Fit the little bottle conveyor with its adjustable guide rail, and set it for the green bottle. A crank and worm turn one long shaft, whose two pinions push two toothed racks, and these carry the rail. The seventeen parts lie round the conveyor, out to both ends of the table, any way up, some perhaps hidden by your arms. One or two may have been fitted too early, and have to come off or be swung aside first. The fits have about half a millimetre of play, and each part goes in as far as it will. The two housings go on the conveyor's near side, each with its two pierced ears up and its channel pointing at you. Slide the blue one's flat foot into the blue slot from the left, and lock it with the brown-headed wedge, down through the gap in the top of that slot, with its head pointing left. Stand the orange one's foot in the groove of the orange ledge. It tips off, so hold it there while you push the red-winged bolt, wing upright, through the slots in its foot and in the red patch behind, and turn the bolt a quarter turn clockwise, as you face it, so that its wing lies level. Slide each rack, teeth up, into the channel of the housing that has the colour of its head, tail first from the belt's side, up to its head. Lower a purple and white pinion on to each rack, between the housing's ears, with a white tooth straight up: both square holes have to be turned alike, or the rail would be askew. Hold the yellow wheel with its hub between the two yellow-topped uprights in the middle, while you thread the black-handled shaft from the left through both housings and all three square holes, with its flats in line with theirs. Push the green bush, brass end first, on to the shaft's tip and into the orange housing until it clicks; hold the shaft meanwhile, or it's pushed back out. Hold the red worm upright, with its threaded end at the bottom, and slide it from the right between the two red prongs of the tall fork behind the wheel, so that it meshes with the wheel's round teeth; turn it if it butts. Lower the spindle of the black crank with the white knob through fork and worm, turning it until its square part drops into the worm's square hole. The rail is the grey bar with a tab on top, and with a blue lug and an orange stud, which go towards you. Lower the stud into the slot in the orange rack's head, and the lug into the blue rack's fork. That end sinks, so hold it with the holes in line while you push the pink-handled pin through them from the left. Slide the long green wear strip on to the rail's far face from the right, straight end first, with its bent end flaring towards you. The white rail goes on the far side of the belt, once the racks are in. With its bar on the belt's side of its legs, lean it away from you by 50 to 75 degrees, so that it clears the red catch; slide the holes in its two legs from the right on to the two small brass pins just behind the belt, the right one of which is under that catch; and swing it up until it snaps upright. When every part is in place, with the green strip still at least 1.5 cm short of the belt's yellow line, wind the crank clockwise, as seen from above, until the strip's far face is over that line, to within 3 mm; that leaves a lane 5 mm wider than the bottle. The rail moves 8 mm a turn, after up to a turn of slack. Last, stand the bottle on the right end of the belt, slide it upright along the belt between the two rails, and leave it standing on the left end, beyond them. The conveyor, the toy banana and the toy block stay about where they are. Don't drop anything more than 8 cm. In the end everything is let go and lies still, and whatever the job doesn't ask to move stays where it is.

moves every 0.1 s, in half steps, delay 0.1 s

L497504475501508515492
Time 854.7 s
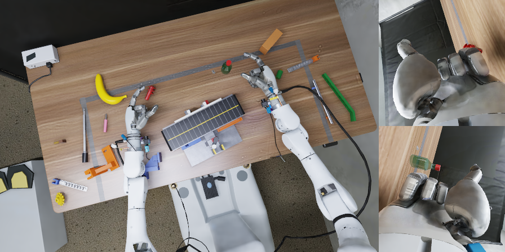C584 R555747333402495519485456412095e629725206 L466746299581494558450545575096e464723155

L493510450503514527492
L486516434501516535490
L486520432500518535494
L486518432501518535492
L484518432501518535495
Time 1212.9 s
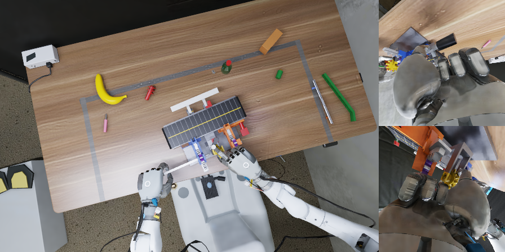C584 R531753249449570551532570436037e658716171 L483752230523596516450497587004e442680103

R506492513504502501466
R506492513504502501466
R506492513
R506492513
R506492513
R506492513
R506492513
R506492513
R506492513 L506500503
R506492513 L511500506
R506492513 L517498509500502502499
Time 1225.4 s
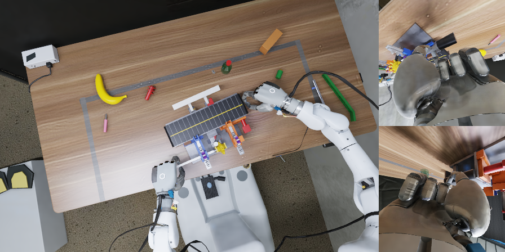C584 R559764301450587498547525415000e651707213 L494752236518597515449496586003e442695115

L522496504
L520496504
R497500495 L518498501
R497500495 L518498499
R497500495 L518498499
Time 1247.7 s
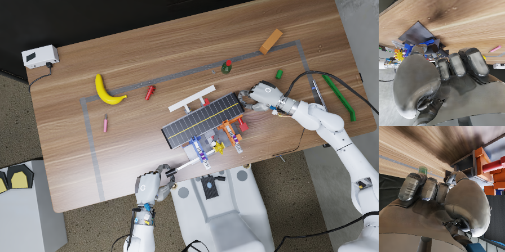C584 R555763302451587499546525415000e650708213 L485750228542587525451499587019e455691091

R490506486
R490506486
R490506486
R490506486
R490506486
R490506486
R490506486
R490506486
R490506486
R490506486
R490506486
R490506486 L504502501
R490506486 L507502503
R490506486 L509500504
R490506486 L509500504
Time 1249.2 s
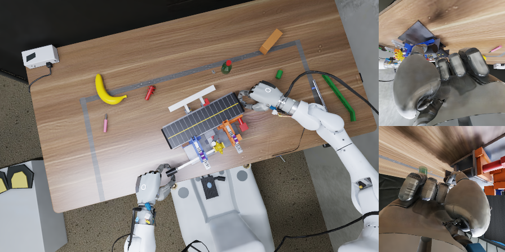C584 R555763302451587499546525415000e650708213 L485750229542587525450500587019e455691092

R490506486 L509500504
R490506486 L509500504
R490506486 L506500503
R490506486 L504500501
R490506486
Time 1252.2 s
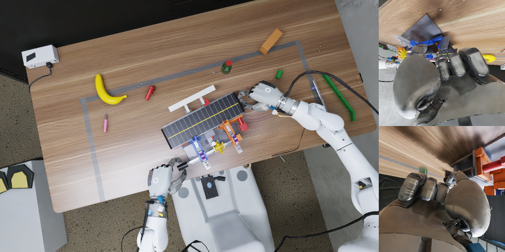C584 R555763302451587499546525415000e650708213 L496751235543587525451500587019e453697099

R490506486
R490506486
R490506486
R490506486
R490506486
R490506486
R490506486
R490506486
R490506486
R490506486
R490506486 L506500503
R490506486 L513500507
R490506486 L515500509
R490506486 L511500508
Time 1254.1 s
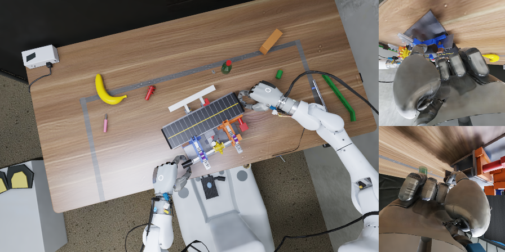C584 R555763302451587499546525415000e650708213 L501751237543587525451500587019e453700102

R490506486
R490506486
R490506486
R490506486
R490506486
R490506486
R490506486
R490506486
R490506486
R490506486
R490506486
R490506486
R490506486 L506500503
R490506486 L513500507
R490506486 L515500509
R490506486 L511498506
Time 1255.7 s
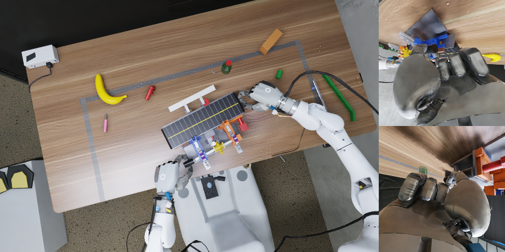C584 R555763302451587499546525415000e650708213 L502750238543587525451499587019e453701103

R490506486 L509500506
R490506486 L511500506
R490506486 L513500509
R490506486 L509500506
R490506486 L506500503
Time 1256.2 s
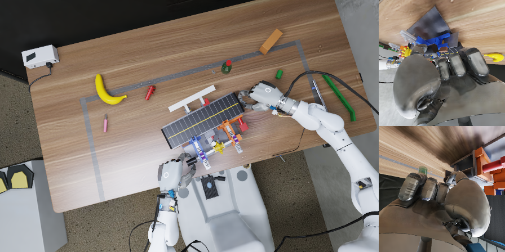C584 R555763302451587499546525415000e650708213 L505750239543587525451499587019e453703106

R490506486
R490506486
R490506486
R490506486
R490506486
R490506486
R490506486
R490506486
R490506486
R490506486
R490506486
R490506486
R490506486 L504500503
R490506486 L509500506
R490506486 L509500506
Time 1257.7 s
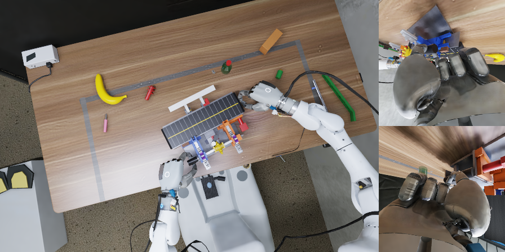C584 R555763302451587499546525415000e650708213 L506750240543587525451499587019e453704106

R490506486 L511500506
R490506486 L513502507
R490506486 L515502507
R490506486 L500500500
R490506486 L500500500500500500490
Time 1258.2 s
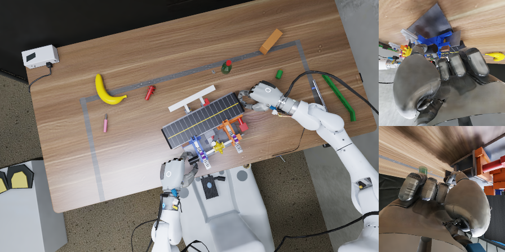C584 R555763302451587499546525415000e650708213 L506750240543587525450500587019e453705107

R490506486 L498502498
R490506486 L494500497
R490506486 L494500497e499496496
R490506486
R490506486
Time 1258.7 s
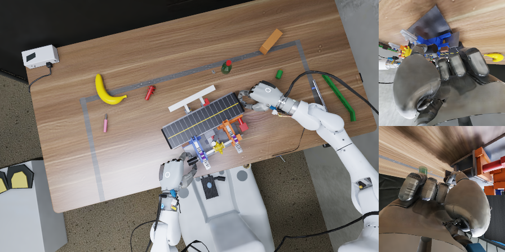C584 R555763302451587499546525415000e650708213 L506750240543587525450500587019e453704106

R490506486
R490506486
R490506486 L500502500
R490506486 L498504498502504500490
R490506486 L500502498500502500490
R490506486 L502502498
R490506486 L506500501
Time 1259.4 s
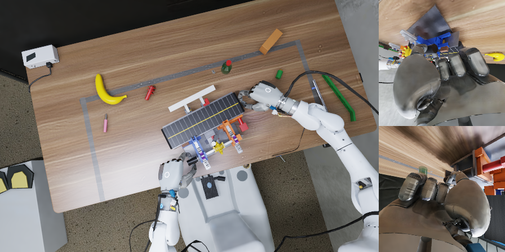C584 R555763302451587499546525415000e650708213 L505750240543587525451499587019e453704106

R490506486 L506498503
R490506486 L504500503
R490506486 L503502505500502500490
R490506486 L502504502500502498490
R490506486 L502506500503500496490
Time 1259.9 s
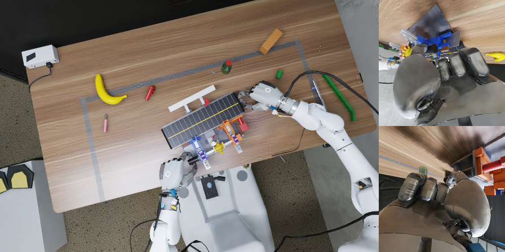C584 R555763302451587499546525415000e650708213 L506750240543587525452499588019e453704107

R490506486 L503506496500498500490
R490506486 L503504494
R490506486 L504504499
R490506486 L506504503
R490506486 L504504501
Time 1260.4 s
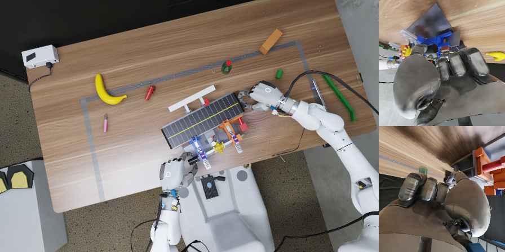C584 R555763302451587499546525415000e650708213 L507750240542587526451498587019e453705107

R490506486 L504504499
R490506486 L504504499
R490506486 L504504499
R490506486 L502506498
R490506486 L502504498
R490506486 L504504499
R490506486 L504504499
R490506486 L502504498
R490506486 L502506498
R490506486 L504506499
R490506486 L504504499
R490506486 L502504498
R490506486 L504506501
R490506486 L506506501
R490506486 L508504501
R490506486 L506502503
R490506486 L504504503
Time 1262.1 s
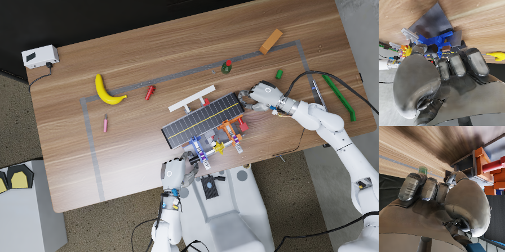C584 R555763302451587499546525415000e650708213 L508750241543587526451498587019e453705107

R490506486 L502504500
R490506486 L502504498
R490506486 L502504498
R490506486 L502504500
R490506486 L502504500
R490506486 L502504498
R490506486 L502506498
R490506486 L502504498
R490506486 L502504498
R490506486 L502506498
R490506486 L502506498
R490506486 L502504498
R511494504500498498500 L502504498
R532482522503498494500 L502506498
R534482525 L502506498
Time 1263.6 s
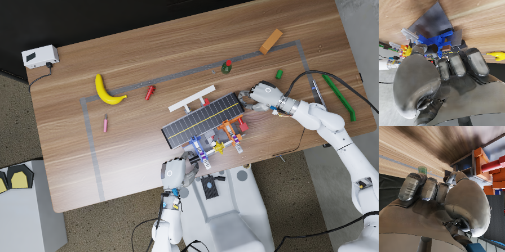C584 R556762301451587498549525417000e650707214 L508750241543587526451498587019e453706108

R547492540511500484514 L502504498
R553502541517496473510 L502504498
R556504545522496468517 L502504498
R551504542522496468510 L502504498
R546506537522494470516 L502506498
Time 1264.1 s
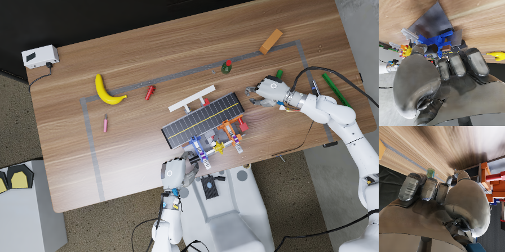C584 R565763307468594507557525422015e652702217 L508750241543587526451498587019e453706108

R548506538522494470512 L502504498
R548504538522494470516 L502504498
R546502537522494470511 L502506498
R546502537522494468506 L502506498
R548502538522494468500 L502504498
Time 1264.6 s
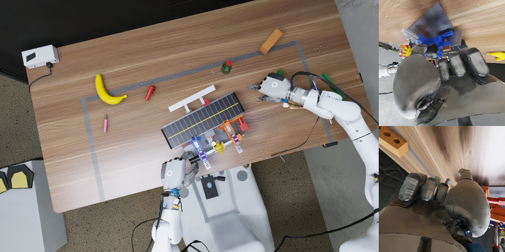C584 R575766313493597523570521432036e654698219 L508750241543587526451498587019e453706108

R546502535522494470500 L502504498
R548504536522494470500 L502506498
R546504535524494470500 L502506498
R546502535524494470500 L502504498
R545504533522492470500 L502504498
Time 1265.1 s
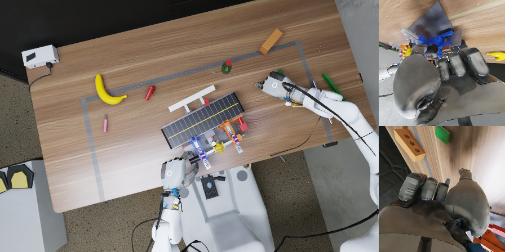C584 R586769320519588543580511442037e656694220 L508750241543587526451498587019e453706108

R545504533522492470500 L502504498
R544502535522494470500 L502504498
R541502532519496473500 L502504498
R530500524514498482500 L502506498
R522502523510498492500 L502504498
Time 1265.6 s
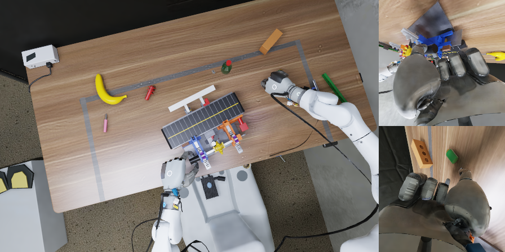C584 R594772325535574557586500448037e656693221 L508750241543587526451498587019e453706108

R520504524507500495500 L502504498
R522506525505502497500 L502506498
R516504521505502497500 L502506498
R516502521 L502504498
R515502519504502499500 L502504498
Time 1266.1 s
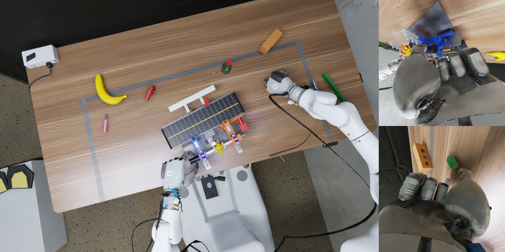C584 R597775328537571560586498450037e655694221 L508750241543587526451498587019e453706108

R517502519505502497500 L502506498
R515502519 L502504498
R511498516 L502504498
R510494512 L502506498
R508492510 L502506498
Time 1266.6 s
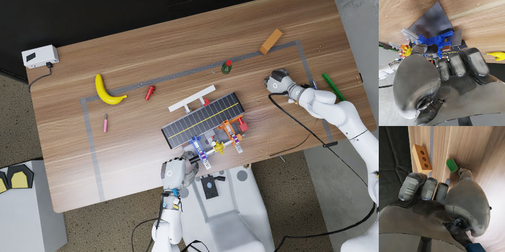C584 R598776330538570561586497450037e653694223 L508750241543587526451498587019e453706108

R508492510 L502504498
R508494510 L502504498
R508494510 L502506498
R506494509 L502506498
R507494507 L502504498
R509494508 L502504498
R507494507 L502506498
R507494507 L502506498
R507496507 L502504498
R507496507 L502504498
R507494507 L502504498
R507494507 L502504498
R507494507 L502506498
R510498514494500487500 L502504498
R511500518486500475500 L502504498
R505496527488500477500 L502506498
R500492533495500485500 L502506498
R507498526496500487500 L502504498
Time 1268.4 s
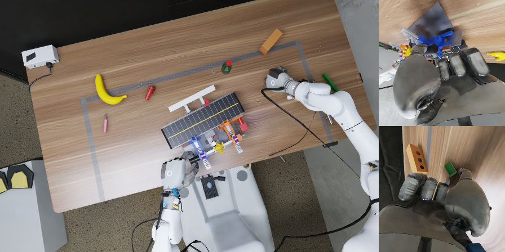C584 R601778333548568555585480451037e647694229 L508750241543587526451498587019e453706108

R503498515498500491500 L502504498
R506500513 L502506498
R508504514 L502506498
R510510512 L502504498
R508508512 L502504498
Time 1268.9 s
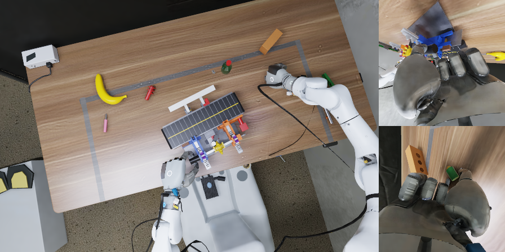C584 R602779335550567554584476452037e643693233 L508750241543587526451498587019e453706108

R507506507500500500462 L502506498
R500500500500500500462 L502504498
R500500500500500500485 L502504498
R496502497500498500485 L502504498
R502500500500500500485 L502504498
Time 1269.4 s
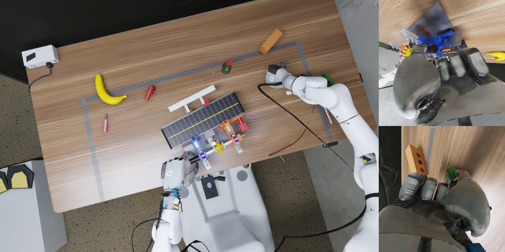C584 R601779335550567555585476453018e643693233 L508750241543587526451498587019e453706108

L502506498
L502506498
R504486501 L502504498
R504470501 L502504498
R501456504 L502506498
R500450508 L502506498
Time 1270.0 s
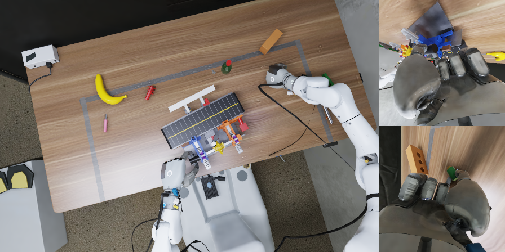C584 R602776334550568554585475453018e644692233 L508750241543587526451498587019e453706108

R500468508 L502504498
R502484509 L502504498
R501494504 L502504498
R502496502 L502506498
R501496504 L502506498
R501496504 L502504498
R501496504 L502504498
R504496503 L502504500
R503496505 L502506498
R502498502 L502504498
L502504498
L502504498
